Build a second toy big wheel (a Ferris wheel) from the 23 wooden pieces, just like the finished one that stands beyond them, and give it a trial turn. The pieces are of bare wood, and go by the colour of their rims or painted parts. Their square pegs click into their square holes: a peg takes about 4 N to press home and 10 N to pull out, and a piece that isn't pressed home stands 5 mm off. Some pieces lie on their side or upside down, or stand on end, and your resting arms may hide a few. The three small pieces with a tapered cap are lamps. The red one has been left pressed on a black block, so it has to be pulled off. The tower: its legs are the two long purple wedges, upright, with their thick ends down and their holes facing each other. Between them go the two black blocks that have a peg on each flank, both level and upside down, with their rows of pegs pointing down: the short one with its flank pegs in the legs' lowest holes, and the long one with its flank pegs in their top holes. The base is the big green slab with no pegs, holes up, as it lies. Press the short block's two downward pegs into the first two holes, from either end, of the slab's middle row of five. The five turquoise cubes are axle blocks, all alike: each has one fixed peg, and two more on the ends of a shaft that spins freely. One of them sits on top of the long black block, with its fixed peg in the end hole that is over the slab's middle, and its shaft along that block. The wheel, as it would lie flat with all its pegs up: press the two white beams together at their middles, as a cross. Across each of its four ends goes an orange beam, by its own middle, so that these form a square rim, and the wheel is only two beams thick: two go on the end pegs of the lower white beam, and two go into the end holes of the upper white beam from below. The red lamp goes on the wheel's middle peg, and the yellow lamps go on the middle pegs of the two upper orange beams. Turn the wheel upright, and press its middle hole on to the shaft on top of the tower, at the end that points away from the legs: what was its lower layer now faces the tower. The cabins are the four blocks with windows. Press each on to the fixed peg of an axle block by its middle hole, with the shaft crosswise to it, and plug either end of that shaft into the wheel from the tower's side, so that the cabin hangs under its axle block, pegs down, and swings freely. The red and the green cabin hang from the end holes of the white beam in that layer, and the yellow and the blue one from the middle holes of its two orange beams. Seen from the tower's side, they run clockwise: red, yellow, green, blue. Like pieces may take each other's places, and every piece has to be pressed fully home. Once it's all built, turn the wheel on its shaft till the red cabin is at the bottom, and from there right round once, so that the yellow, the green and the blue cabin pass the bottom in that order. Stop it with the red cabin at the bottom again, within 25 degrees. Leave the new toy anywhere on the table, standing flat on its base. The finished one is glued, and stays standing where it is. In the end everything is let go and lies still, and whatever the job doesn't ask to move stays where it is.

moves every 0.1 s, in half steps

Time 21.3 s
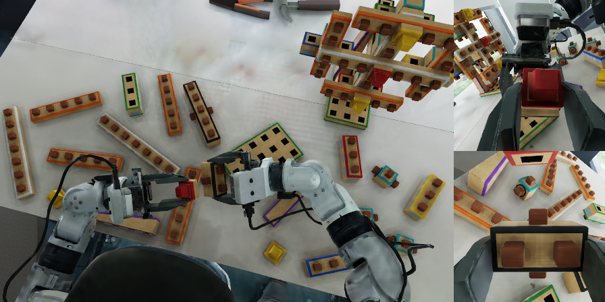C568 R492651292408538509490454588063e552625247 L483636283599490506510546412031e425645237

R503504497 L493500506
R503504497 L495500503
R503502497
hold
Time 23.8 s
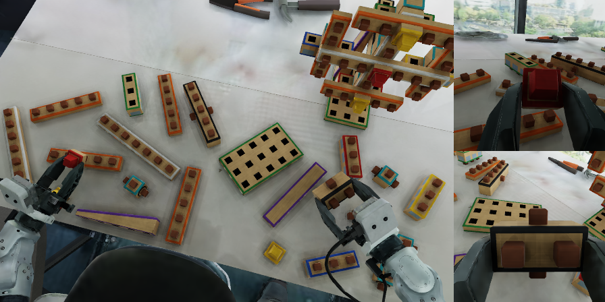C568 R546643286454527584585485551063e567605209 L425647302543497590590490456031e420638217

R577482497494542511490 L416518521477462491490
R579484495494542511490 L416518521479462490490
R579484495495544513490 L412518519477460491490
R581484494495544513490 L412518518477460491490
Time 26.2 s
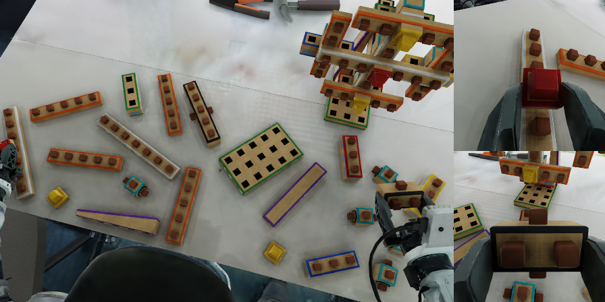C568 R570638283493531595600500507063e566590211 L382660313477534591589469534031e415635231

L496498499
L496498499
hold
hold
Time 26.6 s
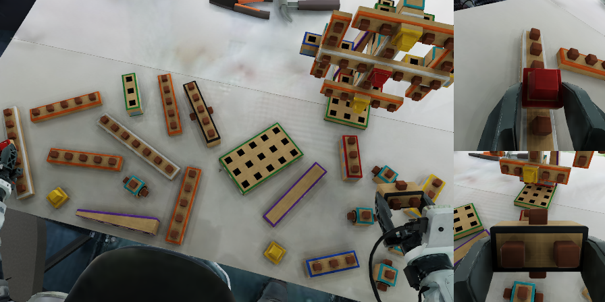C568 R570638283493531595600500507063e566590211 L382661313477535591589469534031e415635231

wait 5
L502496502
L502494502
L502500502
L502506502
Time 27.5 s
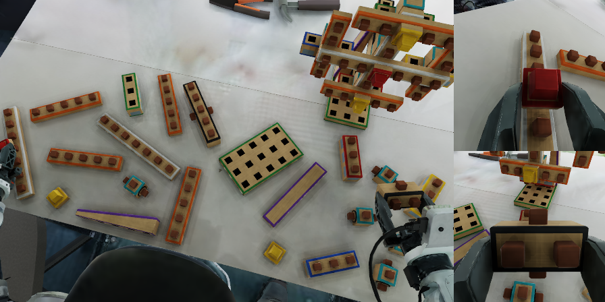C568 R570638283493531595600500507063e566590211 L382660313477534591589470534031e414635231

L502512502
L504518501
L505518503
L507514503
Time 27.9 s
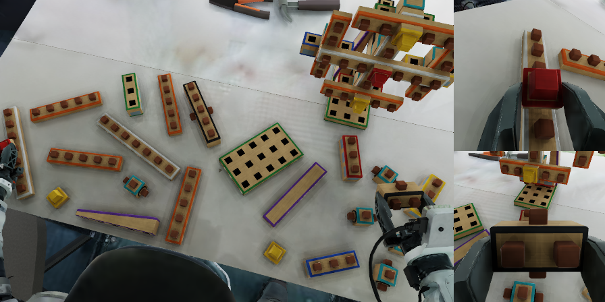C568 R570638283493531595600500507063e566590211 L382661313476534591589470534031e415636232

L508510507
L508508508
L508508507
L505508503
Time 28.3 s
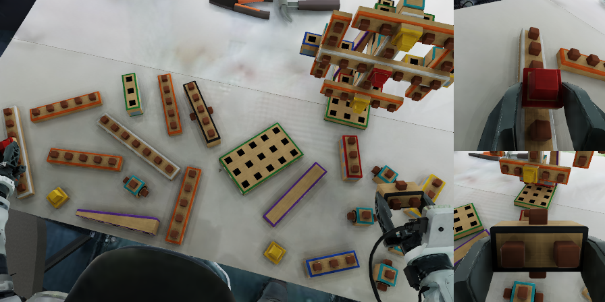C568 R570638283493531595600500507063e566590211 L382662315477534591589470534031e415636233

L505508503487500505490
L505508503474500510490
L507508503462502515490
L509508502460502515490
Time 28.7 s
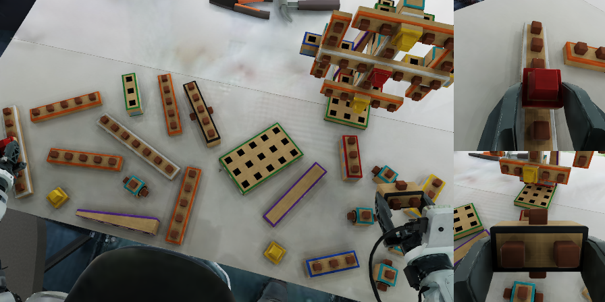C568 R570638283493531595600500507063e566590211 L382662315474546585591482537031e413633235

L508510500460500513490
L511510502460500513490
L508508498475500508490
L507508494488500503490
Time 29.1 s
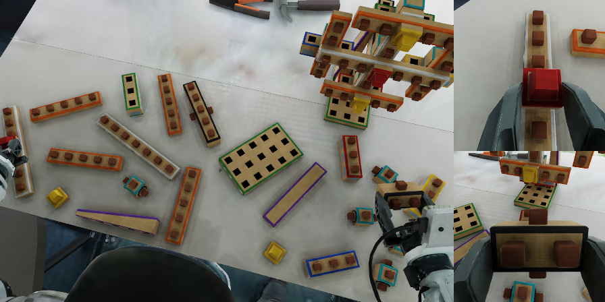C568 R570638283493531595600500507063e566590211 L383662316470558575592497539031e411629239

L505506495
L503504497
L504504499
L504502499
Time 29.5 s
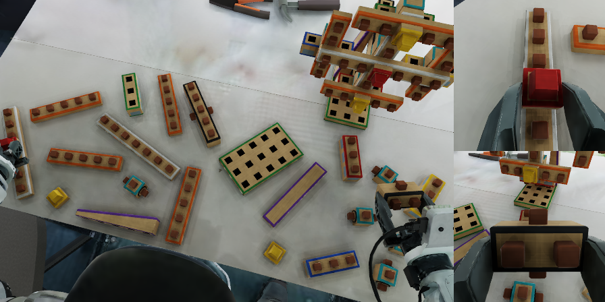C568 R570638283493531595600500507063e566590211 L383662316470559575592497539031e411629238

hold
hold
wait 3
L499508496498500498490
L499514494495500497490
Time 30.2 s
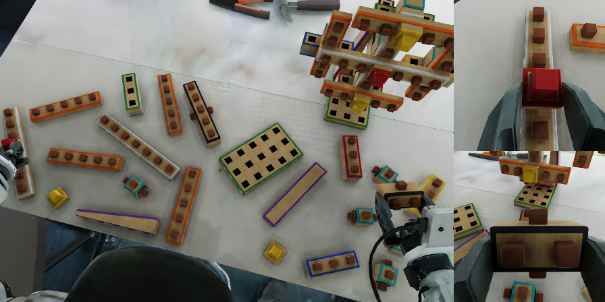C568 R570638283493531595600500507063e566590211 L383663315470560575592497539031e411629238

L500522490493500497490
L501530487491500498490
L504542483487500497490
L505552476482500494490
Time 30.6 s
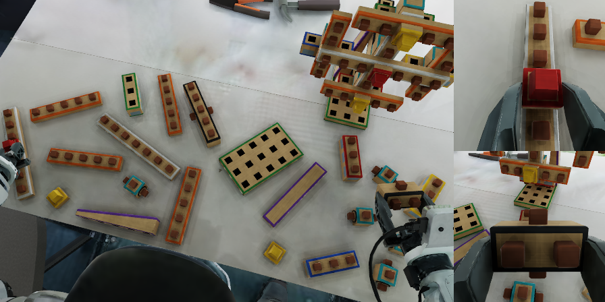C568 R570638283493531595600500507063e566590211 L383664315471560574592496540031e411629239

L505548476483500496490
L505542476483500496490
L505540476485500497490
L501518487494500499490
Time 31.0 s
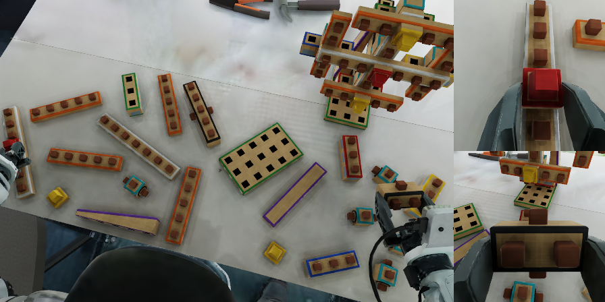C568 R570638283493531595600500507063e566590211 L383664316471560574592496540031e411629239

L500496498503502503490
L499500496
L499502496
L499504496
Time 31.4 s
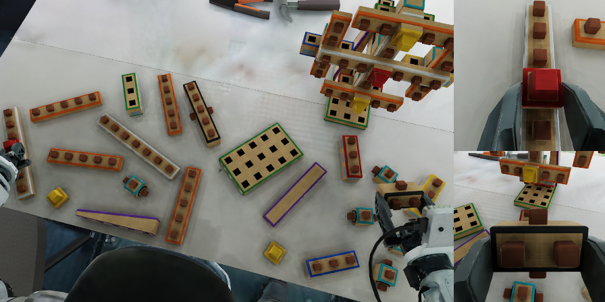C568 R570638283493531595600500507063e566590211 L383664315471560575592496539031e411629238

L499504496
L499504496
L497504497
L497504497
L498504498
L499504496
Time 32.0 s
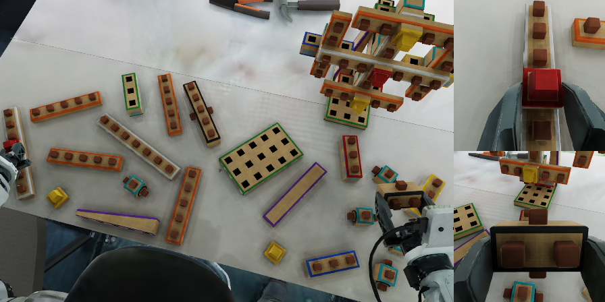C568 R570638283493531595600500507063e566590211 L383664315471560575592496539031e411629238

L499504496
L500504498
hold
L500504498
L500504498
hold
L500502500500500500526
L500500500500500500526
L503492495500500500521
L507476494
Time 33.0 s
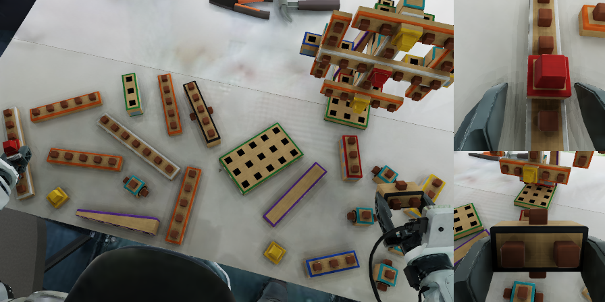C568 R570638283493531595600500507063e566590211 L383667313470562572592498539055e411629237

L523456476508506500500
L537438463510512500500
L558442473512526499500
L572448492514538499500
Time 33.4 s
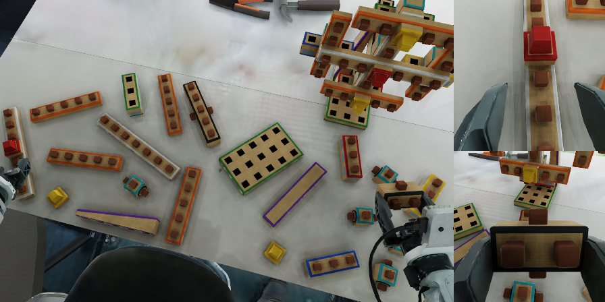C568 R570638283493531595600500507063e566590211 L389662305476563574595499532055e410627227

L578464499514546499500
L577468497515548501500
L575470496513548503500
L574470494513548503500
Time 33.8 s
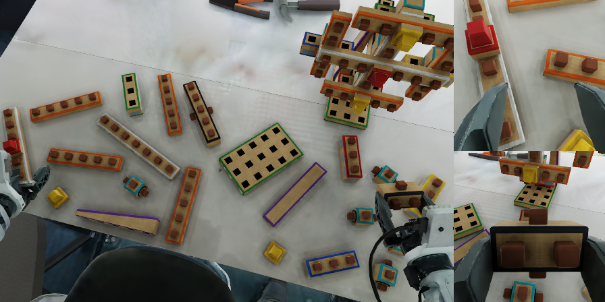C568 R570638283493531595600500507063e566590211 L402660302498560580600498504055e409624221

L574472494513548501500
L574472492513548501500
L575476489511548502500
L577478487509548502500
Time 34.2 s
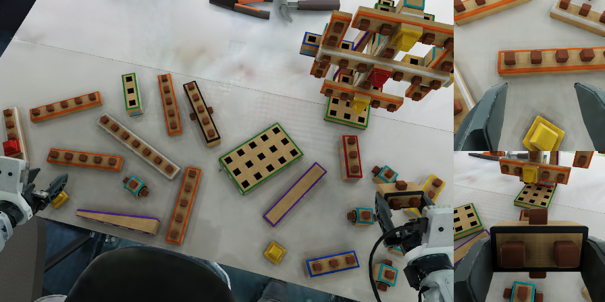C568 R570638283493531595600500507063e566590211 L414657299519557580597499477055e409621217

L577480485509548502500
L579480485509550502500
L579482485509550502500
L578482483509550502500
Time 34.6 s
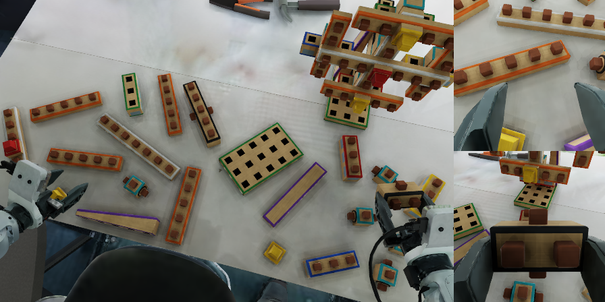C568 R570638283493531595600500507063e566590211 L426656296540556573587501451055e409619217

L578482481509548502500
L577484479508550500500
L579484478506550501500
L579486476506550501500
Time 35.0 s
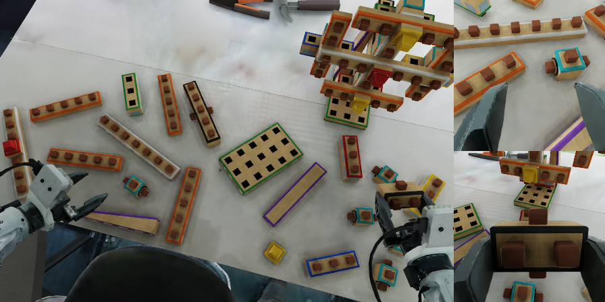C568 R570638283493531595600500507063e566590211 L438654292558555560571503429055e408618219

L581486476507550503500
L582488474505548503500
L586492471503548503500
L589494468501548504500
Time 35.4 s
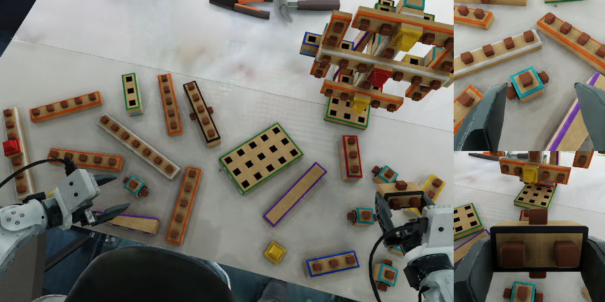C568 R570638283493531595600500507063e566590211 L452653288571556543548507413055e406617224

L560496476502532502500
L560498474498530502500e498504529
L570500472499534504500
L562500474499530504500
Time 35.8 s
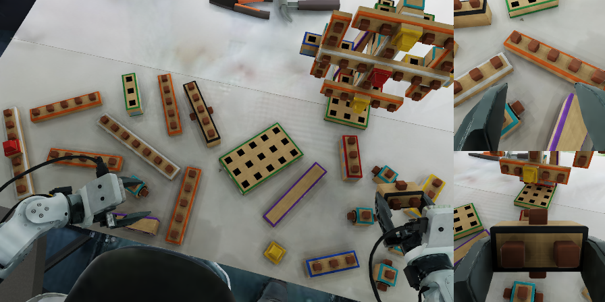C568 R570638283493531595600500507063e566590211 L463653284576558529530509405055e406617231

L562506468495530507500
L571506470495532507500
L565504471497530507500
L563512461491528506500
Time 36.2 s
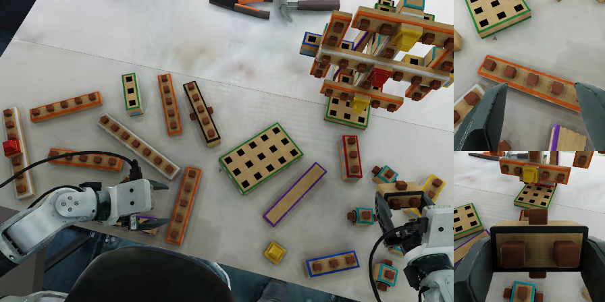C568 R570638283493531595600500507063e566590211 L474654281577562516513510401055e407617242

L569514460492532508500
L562510464492530508500
L560518458490530510500
L564518457490532512500
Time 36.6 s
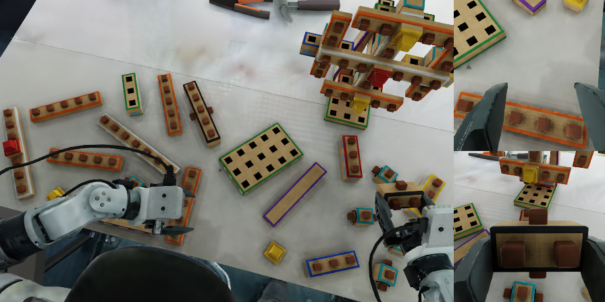C568 R570638283493531595600500507063e566590211 L486654277576565502495509401055e412622253

L557514463494530511500
L553520462493530514500
L562516464495532513500
L555512471496530511500
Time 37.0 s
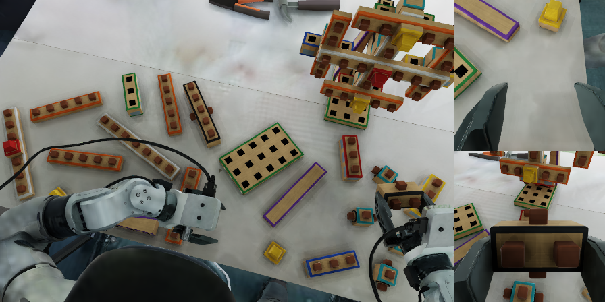C568 R570638283493531595600500507063e566590211 L497656272572569488478506403055e422627264

L551516472495528513500
L552512474496528511500
L556506475498528509500
L530508487500518508500
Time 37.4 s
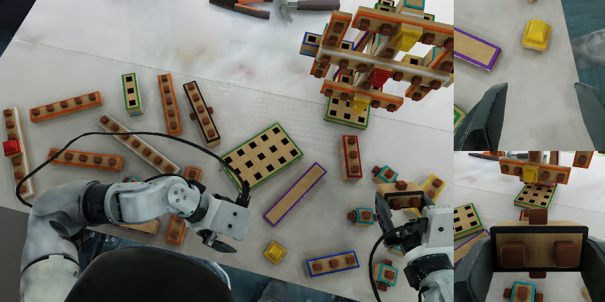C568 R570638283493531595600500507063e566590211 L508658267563573474461502408055e436628273

L526504490499514506500
L526500490501514504500
L532496489500516502500
L525496492500514502500
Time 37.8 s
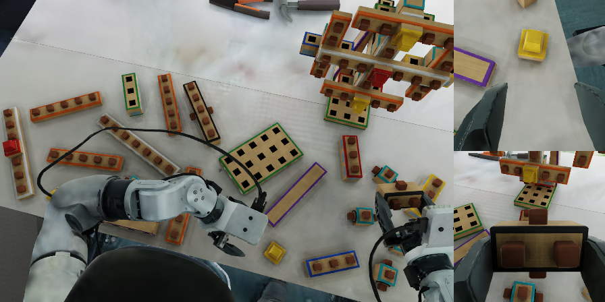C568 R570638283493531595600500507063e566590211 L512660266558576469454499411055e442628276

L523494495500512500500
L521494495502512500500
L521492493502512500500
L521492493502510498500
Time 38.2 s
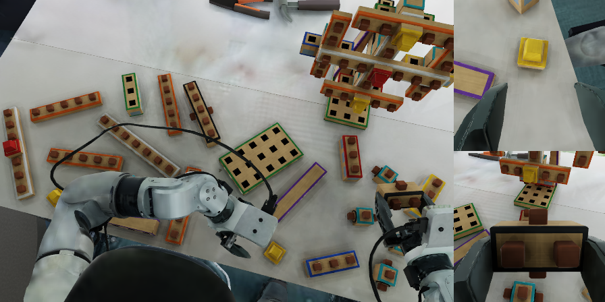C568 R570638283493531595600500507063e566590211 L515660265555577466450497413055e446627277

L521492493502510498500
L516490497502508498500
L512488499503506497500
L508488500503504495500
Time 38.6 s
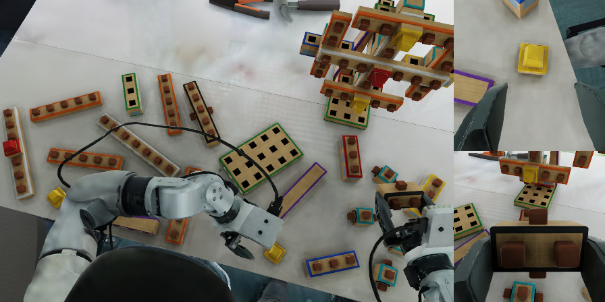C568 R570638283493531595600500507063e566590211 L516661264553577465448497414055e448627277

L506488499503504495500
L508488498503504495500
L508488498503504495500
L506490499
L504492499
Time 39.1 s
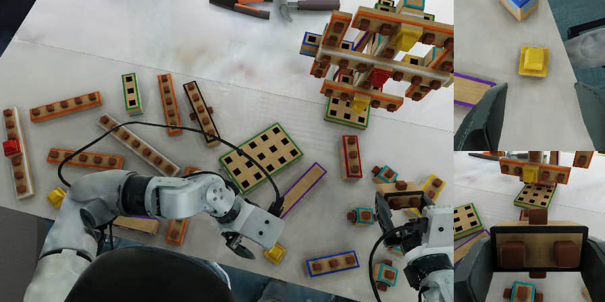C568 R570638283493531595600500507063e566590211 L517660264554576465447498415055e448627278

L504494499
hold
hold
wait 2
L513516493498506500500
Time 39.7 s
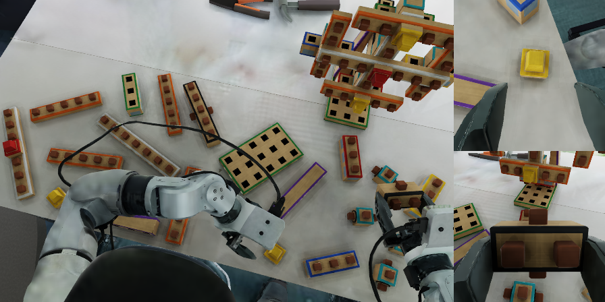C568 R570638283493531595600500507063e566590211 L517659264555576465447499415055e449626278

L522528489498510500500
L519530494500510502500
L514530497503506503500
L513528495
